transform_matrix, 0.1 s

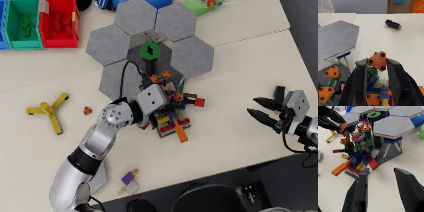R 264 -203 205, 67 68 -30, 66 -73 -17, 30. L 325 -21 201, 24 -89 -39, -97 -22 -10, 21. Camera 83 70 929, 30 -7 -95, -22 -98 0
right matrix: 0.331 0.661 0.674 0.264 0.080 -0.731 0.678 -0.203 0.940 -0.171 -0.295 0.205; gripper: 0.030
left matrix: -0.006 -0.970 0.244 0.325 -0.400 -0.221 -0.890 -0.021 0.917 -0.103 -0.386 0.201; gripper: 0.021

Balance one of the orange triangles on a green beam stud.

right matrix: 0.316 0.588 0.745 0.266 0.166 -0.807 0.567 -0.228 0.934 -0.056 -0.352 0.206; gripper: 0.029
left matrix: 0.126 -0.951 0.281 0.339 -0.524 -0.305 -0.795 -0.027 0.842 -0.047 -0.537 0.190; gripper: 0.000
